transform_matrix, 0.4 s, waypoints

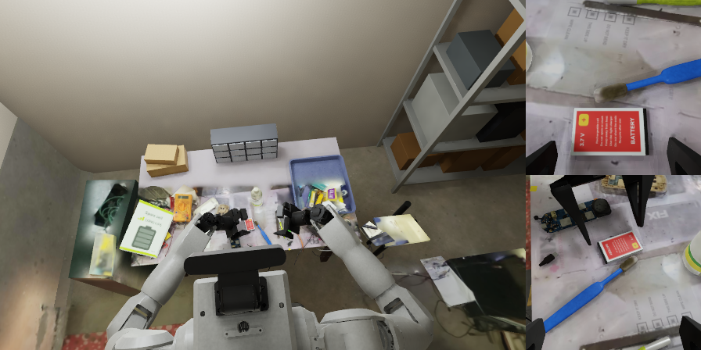R 439 -121 104, 16 75 -64, 98 -21 0, 89. L 471 15 27, 13 -69 -72, -98 -18 0, 74. Camera 16 -48 1325, 47 -3 -88, -10 -99 -2
right matrix: 0.133 0.977 0.165 0.439 0.630 -0.212 0.747 -0.121 0.765 0.005 -0.644 0.104; gripper: 0.089
left matrix: 0.128 -0.984 0.125 0.471 -0.705 -0.179 -0.686 0.015 0.697 -0.001 -0.717 0.027; gripper: 0.074

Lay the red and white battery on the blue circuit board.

right matrix: 0.134 0.977 0.166 0.439 0.629 -0.213 0.747 -0.121 0.766 0.004 -0.643 0.104
left matrix: 0.122 -0.984 0.127 0.473 -0.702 -0.176 -0.690 0.002 0.702 -0.005 -0.713 0.009; gripper: 0.075
